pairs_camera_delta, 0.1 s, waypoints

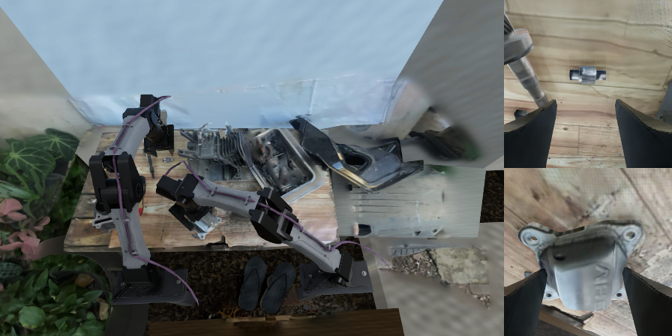R -181 180 942, -14 39 91, 65 -66 38, 75. L -342 -59 1026, -4 24 97, 99 -9 7, 58. Camera 925, 0 -51 -86

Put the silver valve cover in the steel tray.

R: position x=+2 y=-1 z=-5 rotation rx=+0.2 ry=-0.5 rz=+0.2 grip=-39 | L: position x=+0 y=-9 z=-13 rotation rx=+2.2 ry=+0.1 rz=-0.2 grip=+1
